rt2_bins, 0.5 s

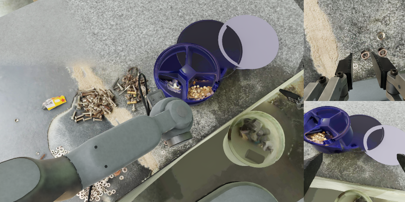R 295 -331 245, 77 20 -60, 25 -97 0, 100. L 351 27 58, 3 1 -100, -12 -99 -1, 25. Camera 217 141 1009, 25 -14 -96, -48 -88 0

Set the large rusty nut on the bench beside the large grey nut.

0 128 128 128 128 128 128 0 182 137 148 126 114 145 191
